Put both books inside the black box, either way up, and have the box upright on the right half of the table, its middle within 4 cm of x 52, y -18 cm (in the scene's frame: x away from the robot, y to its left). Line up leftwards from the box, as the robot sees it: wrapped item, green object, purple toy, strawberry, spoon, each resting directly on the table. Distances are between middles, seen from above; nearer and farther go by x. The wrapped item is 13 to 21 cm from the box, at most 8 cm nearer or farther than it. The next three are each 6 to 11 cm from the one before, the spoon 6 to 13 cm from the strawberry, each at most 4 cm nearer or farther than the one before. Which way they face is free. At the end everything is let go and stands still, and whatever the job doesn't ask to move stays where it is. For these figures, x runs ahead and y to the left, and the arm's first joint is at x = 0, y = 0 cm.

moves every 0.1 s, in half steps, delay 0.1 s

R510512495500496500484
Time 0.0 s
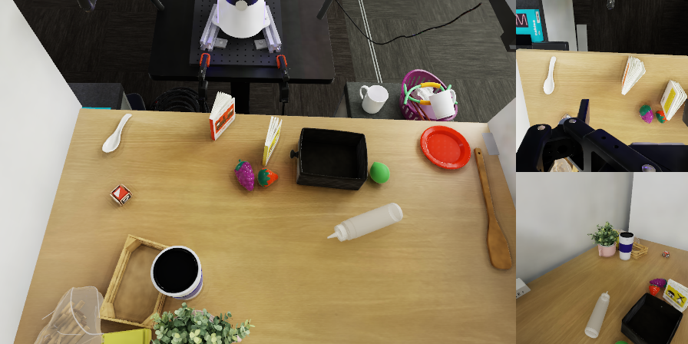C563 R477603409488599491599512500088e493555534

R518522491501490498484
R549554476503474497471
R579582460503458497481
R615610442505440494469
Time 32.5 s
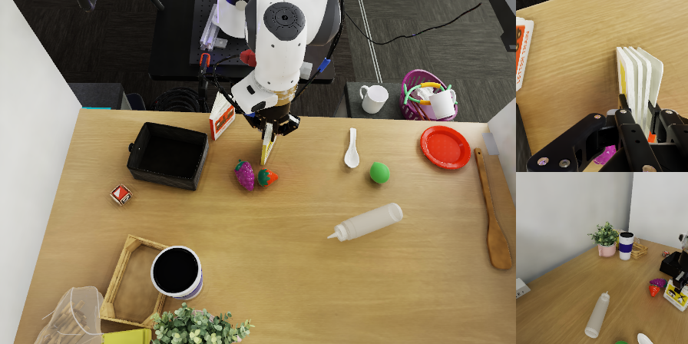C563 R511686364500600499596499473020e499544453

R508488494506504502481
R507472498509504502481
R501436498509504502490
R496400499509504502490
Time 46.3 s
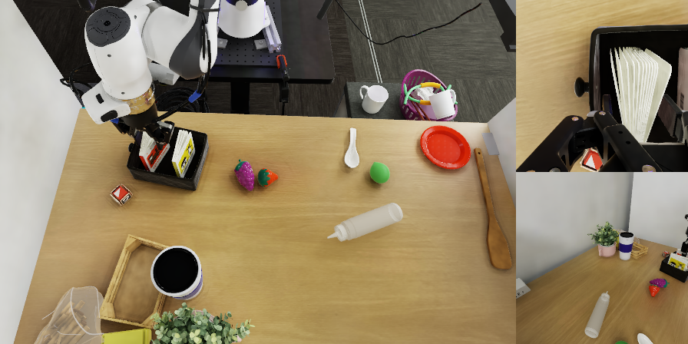C563 R439684355496600499598503479051e486550441

R505512494504498493500
R505514494504498493500
R505514494504498493500
R505514494504498493500
R505514494504498493500
R505514494504498493500
R504512493504498493500
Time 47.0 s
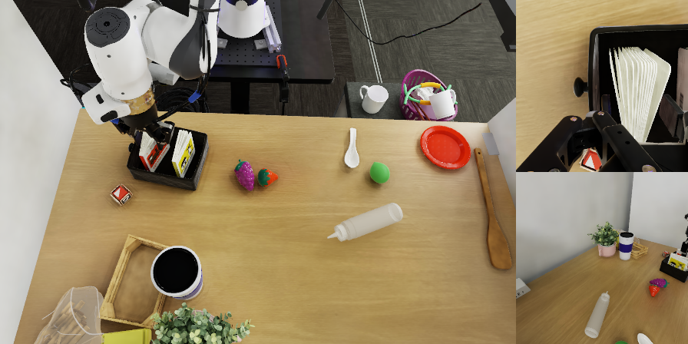C563 R440685355497600500598503479052e485550441

R501508493502498494500
R500506494
hold
hold
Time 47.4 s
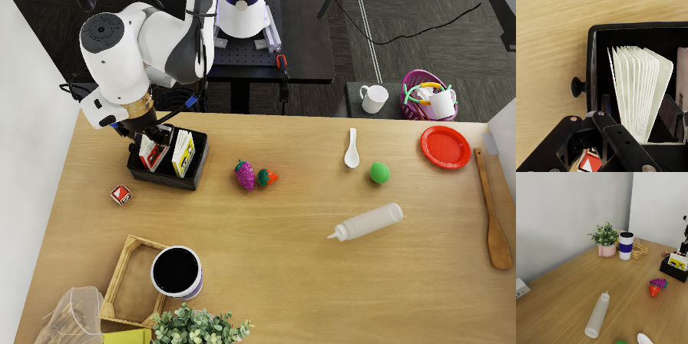C563 R440686354499600501598501480052e485551439

hold
hold
hold
hold
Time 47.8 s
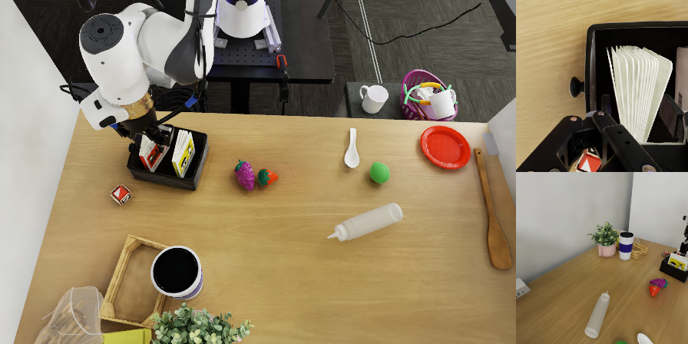C563 R440686354500600501598500480052e485551439

hold
R502484504503500500500
R502466507
R499430502506502500500
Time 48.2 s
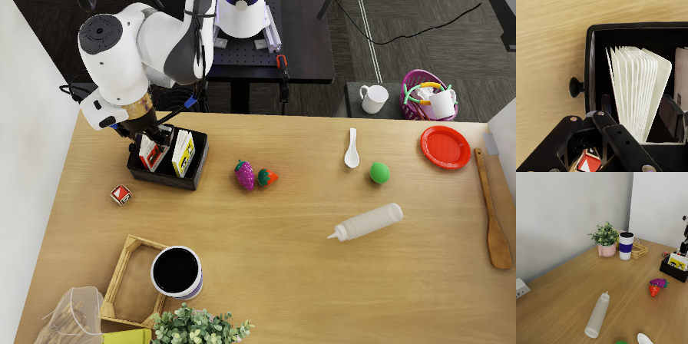C563 R440686354501600502598500480052e484551440

R493396499504506501500
R473382477503520503500
R455384457502534504500
R436444427500550506506
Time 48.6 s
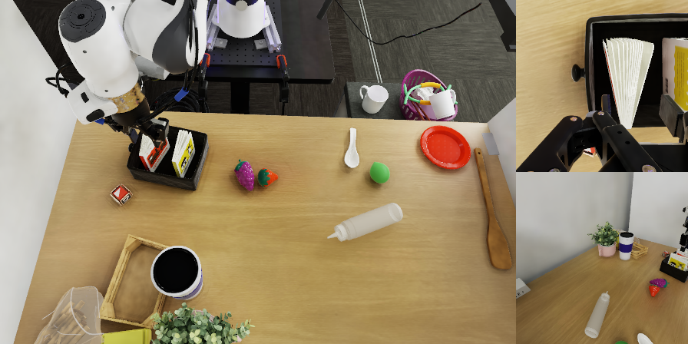C563 R439674351503600503597498476052e484550442

R418506404499560507506
R413576392498564509511
R413624386495562509506
R430632404498550509511
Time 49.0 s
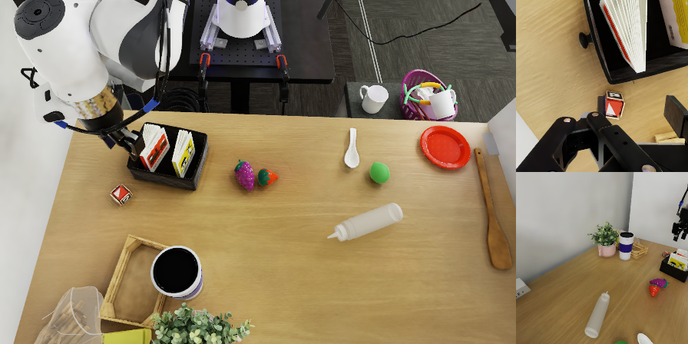C563 R430671339503600499587497451062e482554435

R442620420498538509506
R463580445502524507506
R477542462502514504500
R487512476502510504500
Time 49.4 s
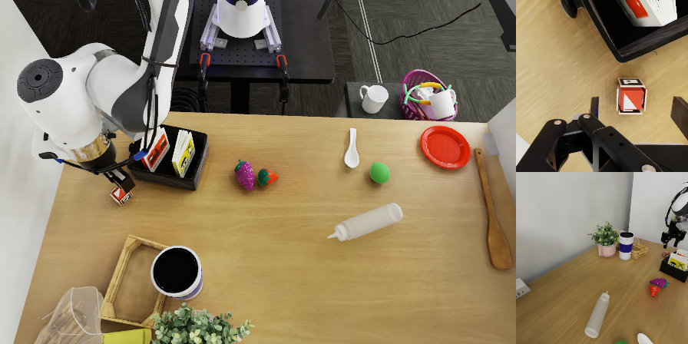C563 R423689331502600501578499438071e479568422

R493496484500508503500
R496490492500506503500
R497492495500506503500
R497494497502506501500
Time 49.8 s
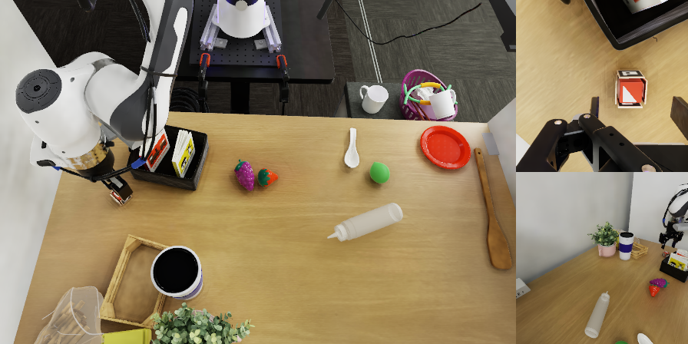C563 R422690328501600501578500437070e479570420

R497496500502506501500
R497496500500506503500
R497498500500506503500
hold
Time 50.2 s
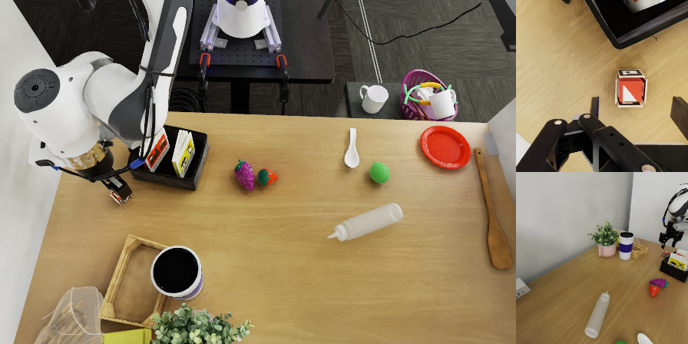C563 R422689328501600501577500437070e478570420

hold
R498510499497506503500
R497520497497506503500
R498544496496502505500
R497564495493500505500
R497570495493500505500
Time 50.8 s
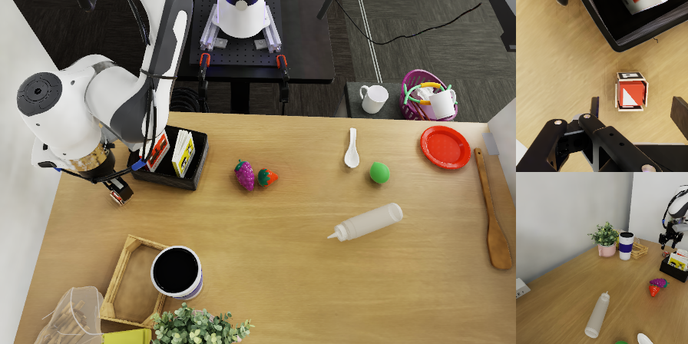C563 R422692328501600501577499436070e478572419

R496570499495500506500
R496546502499498504460
R497526503502498501460
R496506499500498500460
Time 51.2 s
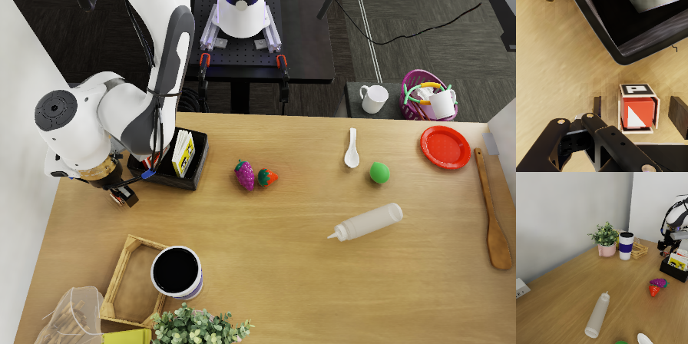C563 R423702329501600501577500436062e477576416

R494498495499498502460
R494496495499498502460
R497498497499498502462
R500484500502498501465
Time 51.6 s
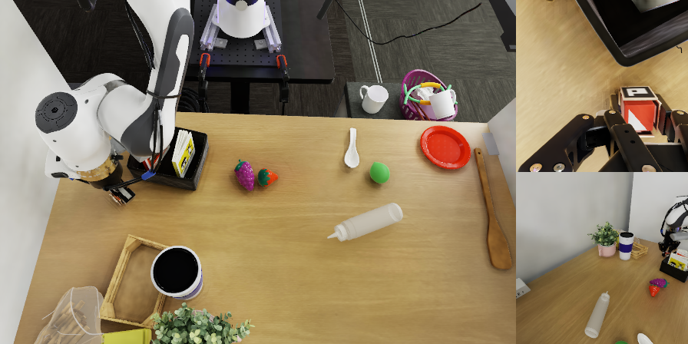C563 R422703329501600501576500436036e477576416

R500468503503498500465
R500432506504498498465
R499398507
R505370515504502501490
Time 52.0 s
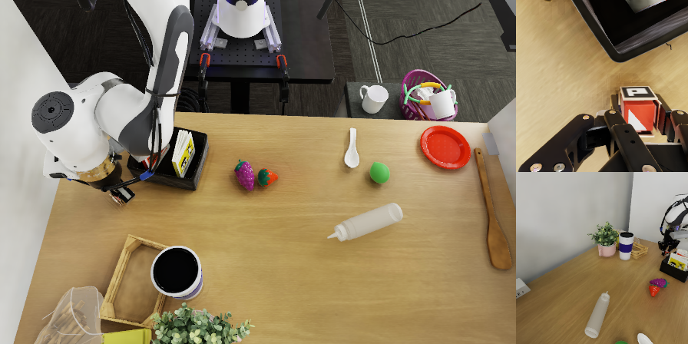C563 R423699328502600502577499436035e477575417

R512354523505506504490
R543352539503518505490
R572356554502528507490
R613370577502540507490
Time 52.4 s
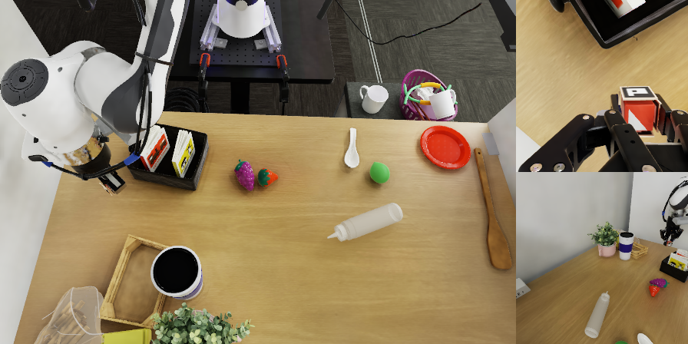C563 R425680327504600502574498433035e479566423

R640382595502548507490
R658412611500556506490
R664436619499560504490
R663474623499560504490
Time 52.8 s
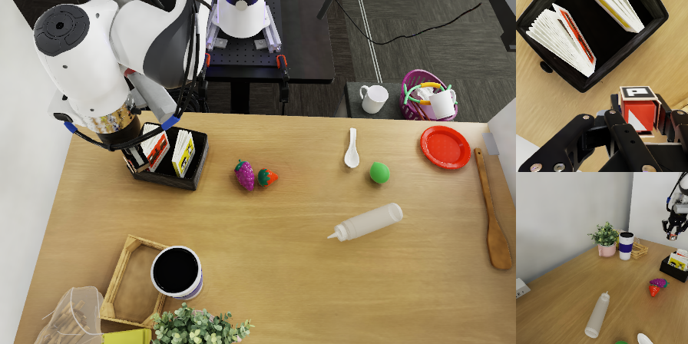C563 R444663335502600502556500417035e487553436

R659502622497560503490
R650544614497558503490
R641574606495556503490
R617602591495546503490
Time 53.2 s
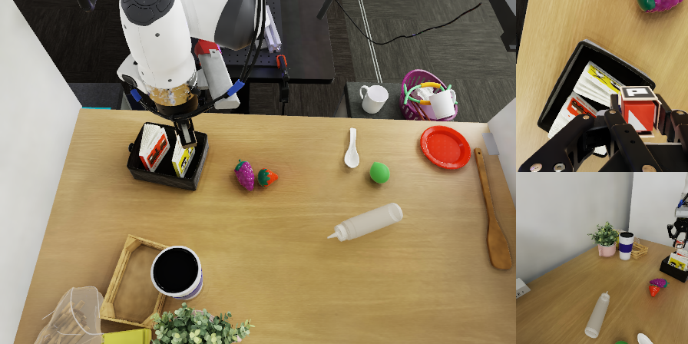C563 R468664349502600503529502404035e492544450

R596616576495538503490
R563622556495526503490
R537624537495520503490
R517620520496512502490
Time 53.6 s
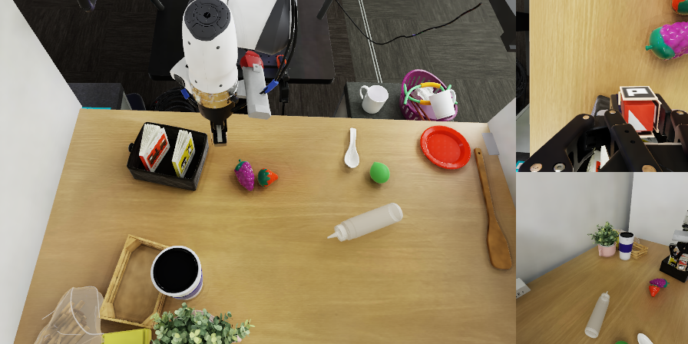C563 R482680359502600502511502401035e495544451

R505616510496508502490
R502592501495504503490
R496568499492500504490
R495544496490500502490
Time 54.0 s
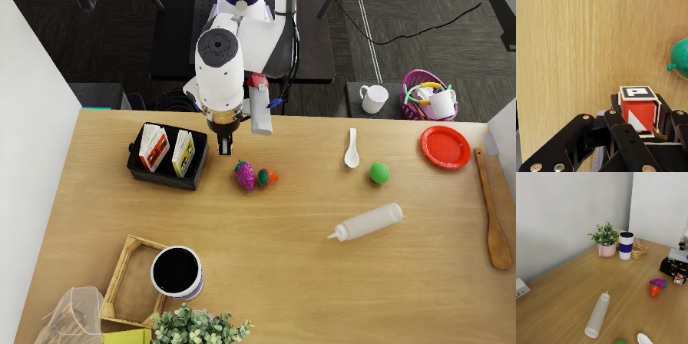C563 R484698361501600502506502400035e499549442

R494528495490498502490
R494518498492498501490
R496514499494498500490
R497510503497498500490
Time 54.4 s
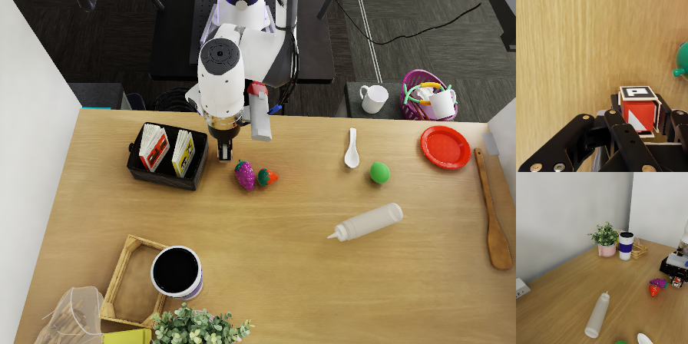C563 R484701360501600500506500400035e500552438

R498506506502498501490
R497502503500498500521
R497500503500498500521
R497500503500498500521
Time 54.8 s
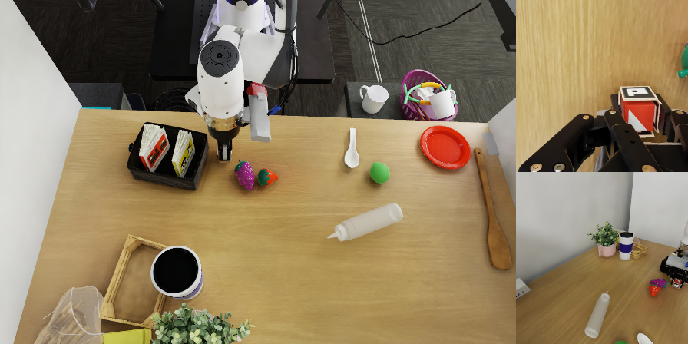C563 R484702360501600500506500400039e500552438

R499500502500498500513
hold
hold
hold
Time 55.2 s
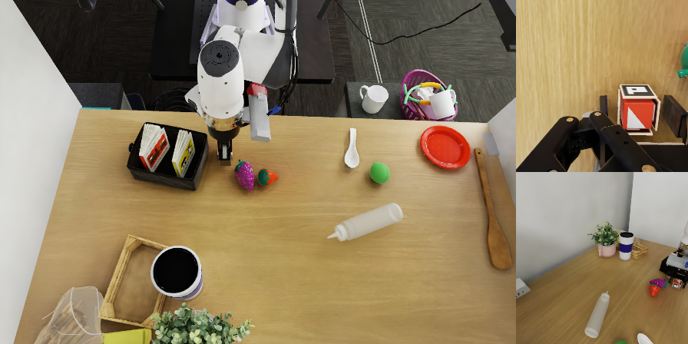C563 R484702360501600500506500400056e500552438

hold
hold
hold
hold
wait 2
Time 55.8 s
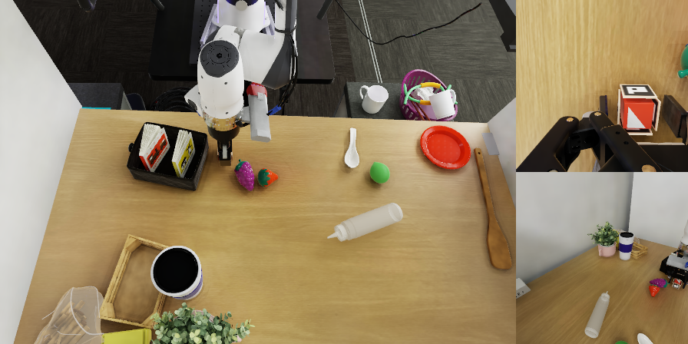C563 R484702360501600500507500400056e500552438

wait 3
R500484506503500500500
R501470508506500500500
R501434508
R500400506
R518372491502496501500
R538360483502494501500
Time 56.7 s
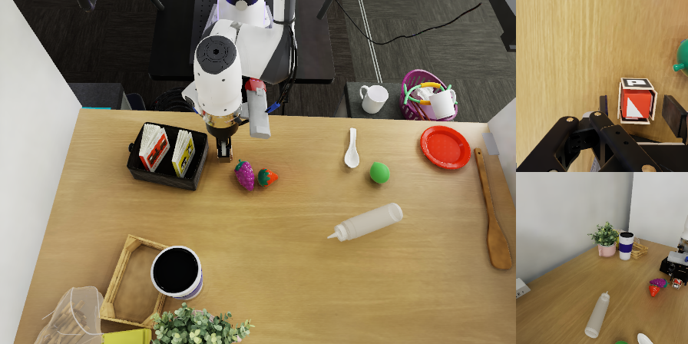C563 R483696360501600503509503400056e499550441

R567374465499488502508
R587394450497482503508
R597436438496480505514
R602468429496478505508
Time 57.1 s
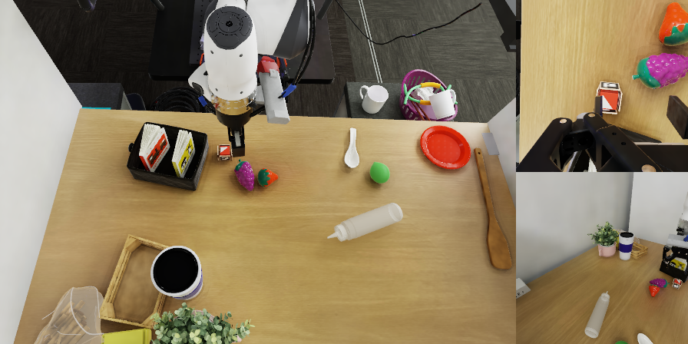C563 R493678354503600502517501401066e498545450

R591506430495480506514
R575534433492482506507
R550558448495488506506
R531570458496492505500
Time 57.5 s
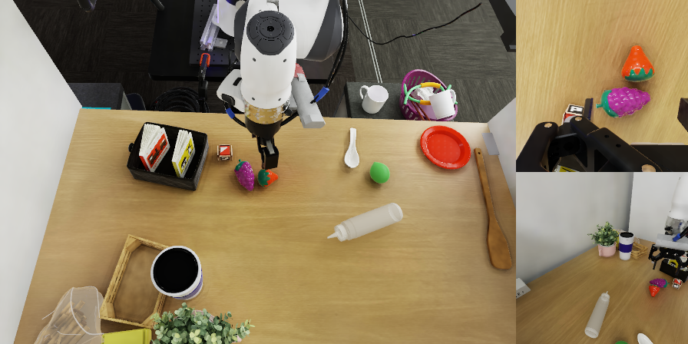C563 R508678345502600499528499404080e502547446

R516558472500496503500
R510540479503498503500
R506520481
R506506484
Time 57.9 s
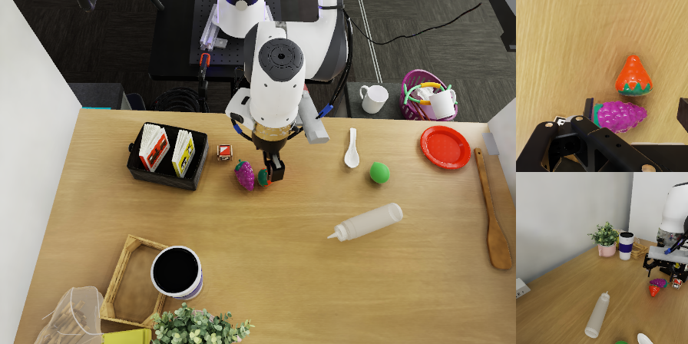C563 R509685344501600501530501405080e505551441

R508500488
R508498491
R506498492
R505500494
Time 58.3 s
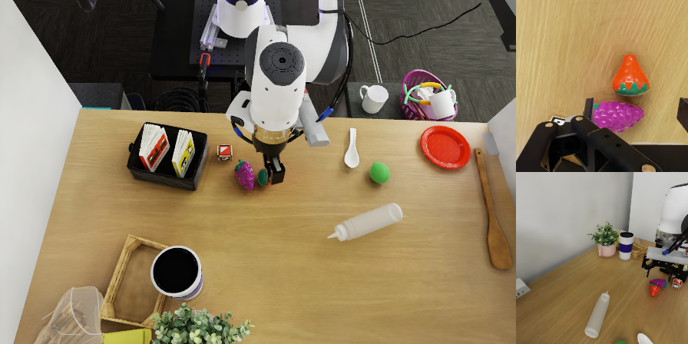C563 R509685343501600501530501405080e505552440

R505500494
R507500495
R505502497
R505502497
R505502497
R505502497
R505502497
R505500497
R504500498
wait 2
